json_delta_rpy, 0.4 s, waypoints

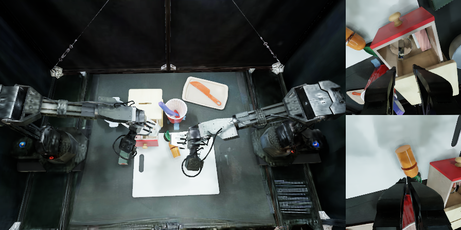R -14 -46 99, 3 27 -96, 3 96 28, 0. L 58 95 132, 15 -9 -98, 42 91 -2, 28. Camera -239 9 919, 40 -3 -91, -3 -100 1

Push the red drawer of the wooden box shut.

{"right": {"position": {"x": -34.3, "y": 139.5, "z": -19.4}, "rotation": {"roll": -4.9, "pitch": -11.0, "yaw": -0.5}}, "left": {"position": {"x": 9.5, "y": 40.6, "z": 51.4}, "rotation": {"roll": -9.0, "pitch": 8.2, "yaw": 24.4}}}
